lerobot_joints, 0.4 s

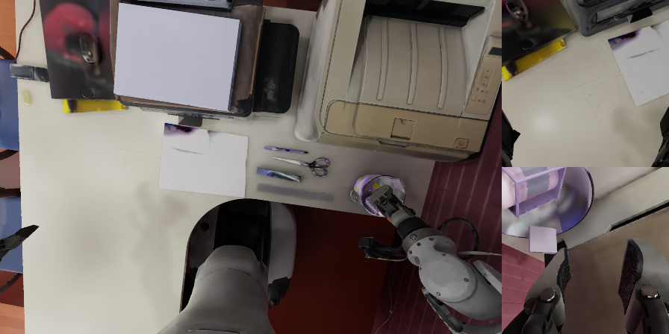R joints 92 -30 -118 -131 -118 -28 -2, 310 -372 174, 35 5 -93, 45 87 22, 42. L joints 120 -64 -163 -128 -4 -42 -80, 259 446 359, 76 -33 -55, -40 -92 -1, 121. Camera 438 -35 747, -14 3 -99, 8 -100 -5
{"right_j1.pos": 91.7, "right_j2.pos": -29.7, "right_j3.pos": -118.4, "right_j4.pos": -131.4, "right_j5.pos": -118.2, "right_j6.pos": -28.1, "right_j7.pos": -2.4, "right_grip.pos": 35, "left_j1.pos": 120.4, "left_j2.pos": -63.9, "left_j3.pos": -163.3, "left_j4.pos": -128.2, "left_j5.pos": -3.5, "left_j6.pos": -41.7, "left_j7.pos": -80.0, "left_grip.pos": 100}

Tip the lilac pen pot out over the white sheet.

{"right_j1.pos": 93.0, "right_j2.pos": -44.9, "right_j3.pos": -139.8, "right_j4.pos": -123.1, "right_j5.pos": -140.4, "right_j6.pos": 5.3, "right_j7.pos": -12.1, "right_grip.pos": 35, "left_j1.pos": 120.4, "left_j2.pos": -63.9, "left_j3.pos": -163.3, "left_j4.pos": -128.2, "left_j5.pos": -3.5, "left_j6.pos": -41.7, "left_j7.pos": -80.0, "left_grip.pos": 100}
